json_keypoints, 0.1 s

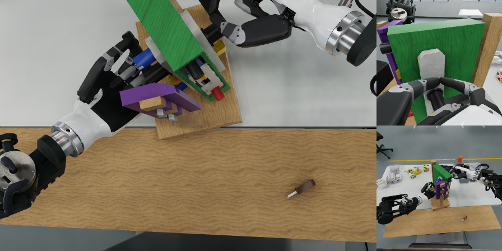R 492 -43 280, -32 93 -19, 95 32 -1, 0, tips -4 127 200, -4 148 204, -13 120 143, -34 125 144, -52 130 146. L 469 78 219, 88 -39 27, 25 -11 -96, 17, tips 11 117 205, 12 155 209, 20 119 144, 41 125 145, 59 131 146. Camera 317 -162 859, 6 22 -97, 12 -97 -21
{"right": {"points": [530.2, -154.6, 303.0, 482.3, -46.5, 280.2, 501.3, -40.0, 280.0], "thumb": [-3.7, 126.5, 199.7], "index": [-3.5, 147.6, 203.8], "middle": [-12.8, 120.2, 143.4], "ring": [-33.8, 124.5, 144.4], "little": [-51.9, 130.4, 146.2]}, "left": {"points": [363.5, 124.9, 186.2, 473.6, 75.7, 200.6, 464.4, 79.8, 236.5], "thumb": [10.8, 116.6, 204.6], "index": [12.2, 154.9, 208.9], "middle": [20.2, 119.3, 144.0], "ring": [40.6, 125.4, 144.9], "little": [58.5, 130.7, 145.6]}}

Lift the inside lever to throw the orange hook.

{"right": {"points": [530.9, -156.4, 303.5, 483.8, -48.0, 280.5, 502.7, -41.7, 280.3], "thumb": [-3.6, 126.3, 199.8], "index": [-3.5, 147.3, 203.6]}, "left": {"points": [361.4, 121.8, 184.3, 469.8, 75.7, 209.2, 464.1, 77.0, 228.3], "index": [12.1, 154.7, 208.9], "middle": [20.2, 119.3, 143.8]}}
